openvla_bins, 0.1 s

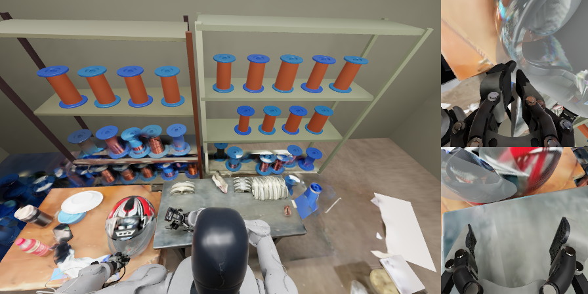R -319 441 1023, -90 17 39, 15 -74 65, 101. L -525 607 918, 5 24 97, -11 -96 25, 0. Camera 1123, 3 -70 -71

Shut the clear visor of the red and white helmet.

128 128 128 128 128 128 212 128 129 129 128 128 128 0
